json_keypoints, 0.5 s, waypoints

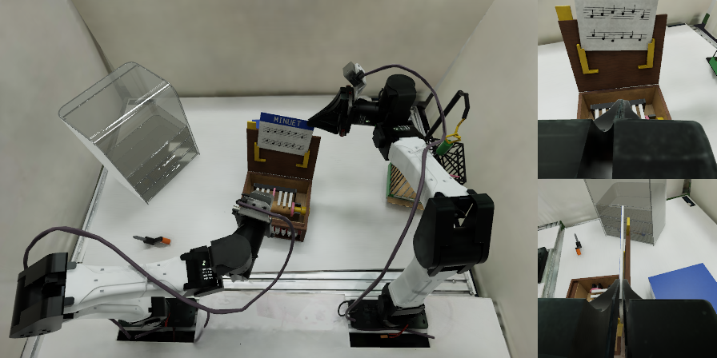R 411 -98 318, 14 99 -2, 97 -15 -20, 3. L 223 14 267, 95 -31 0, -31 -95 2, 0. Camera -80 2 882, 50 1 -87, 1 -100 -1
{"right": {"points": [393.3, -216.7, 320.9, 399.7, -96.4, 320.8, 421.6, -99.7, 316.2]}, "left": {"points": [109.2, 50.9, 267.2, 220.3, 4.6, 267.0, 226.4, 23.7, 266.7]}}

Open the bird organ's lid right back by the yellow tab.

{"right": {"points": [394.5, -206.9, 324.8, 402.5, -86.8, 322.2, 421.9, -89.9, 318.3]}, "left": {"points": [109.2, 50.8, 267.2, 220.4, 4.5, 267.3, 226.5, 23.5, 266.9]}}
